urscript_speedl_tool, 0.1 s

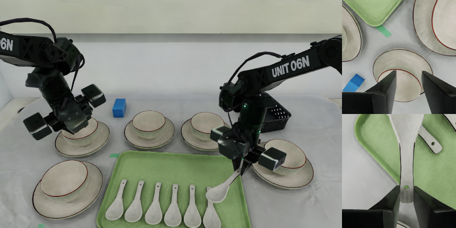R 181 470 400, -7 97 -24, -64 14 75, 16. L -255 393 482, 3 97 26, -75 19 -63, 31. Camera 552, 0 59 81, 100 0 0

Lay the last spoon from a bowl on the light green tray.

speedl(in_tool([0.033, 0.030, 0.064, 0.07, -0.03, -1.45]), a=5) # right
rq_move(255) # right
speedl(in_tool([0.000, 0.000, 0.000, 0.00, 0.00, 0.00]), a=5) # left
rq_move(157) # left
